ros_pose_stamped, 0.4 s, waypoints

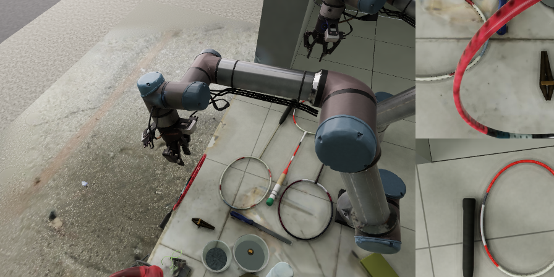R 322 -245 327, 0 8 -100, -99 15 1, 44. L 641 356 223, -27 5 -96, 1 100 4, 45. Camera 357 816 1007, 24 -57 -79, -92 -39 0
right_pose: {position: {x: 0.3218, y: -0.2453, z: 0.3269}, orientation: {x: -0.652, y: 0.758, z: 0.032, w: 0.025}}
right_gripper: {position: 0.0444}
left_pose: {position: {x: 0.6406, y: 0.3563, z: 0.2234}, orientation: {x: -0.004, y: -0.991, z: -0.022, w: 0.135}}
left_gripper: {position: 0.0447}

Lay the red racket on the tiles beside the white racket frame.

right_pose: {position: {x: 0.3347, y: -0.3003, z: 0.4044}, orientation: {x: -0.652, y: 0.758, z: 0.002, w: 0.000}}
right_gripper: {position: 0.0439}
left_pose: {position: {x: 0.6723, y: 0.4189, z: 0.0948}, orientation: {x: 0.001, y: -0.966, z: -0.017, w: 0.257}}
left_gripper: {position: 0.0439}
